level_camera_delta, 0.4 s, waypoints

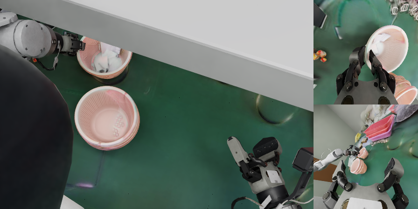R 185 693 177, -29 7 95, 71 69 16, 121. L -215 865 481, 35 85 40, 94 -30 -19, 10. Camera 949, 0 94 33, 100 0 0

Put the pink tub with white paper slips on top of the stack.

L516352447502527499490
